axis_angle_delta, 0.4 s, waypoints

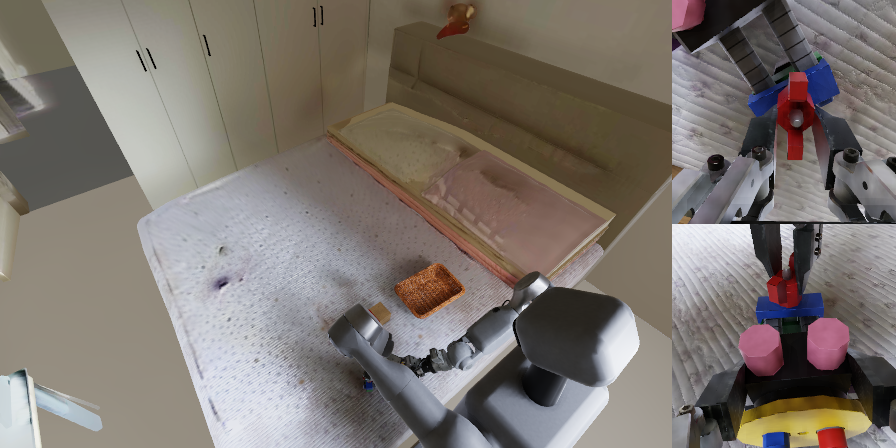R 339 53 78, 43 72 -54, 86 -51 1, 64. L 380 118 85, 2 3 -100, -46 89 2, 22. Camera 41 520 1495, 56 -40 -73, -58 -81 0

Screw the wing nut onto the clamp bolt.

right rotation: 0.90 -0.30 0.32 0.1; gripper: 4.4
left position: -0.2 -0.2 -0.1; rotation: 0.03 0.02 -1.00 36.6; gripper: 0.2
